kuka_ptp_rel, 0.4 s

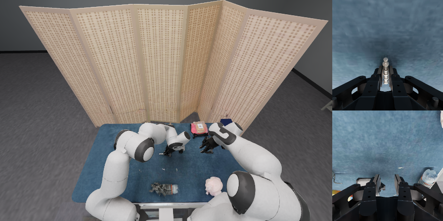R joints 35 -14 -50 -144 22 122 12, 410 -269 218, -5 51 -86, -100 -10 0, 28. L joints -16 37 -21 -113 41 119 -24, 457 13 23, -4 50 -87, -100 -8 0, 10. Camera -89 -21 1150, 69 4 -72, 6 -100 0

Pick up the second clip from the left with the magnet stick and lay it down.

R: GRIP(28.5)
L: PTP_REL {A1 10.88, A2 -15.21, A3 -5.18, A4 -14.04, A5 -9.17, A6 13.70, A7 7.33}
L: GRIP(0.3)
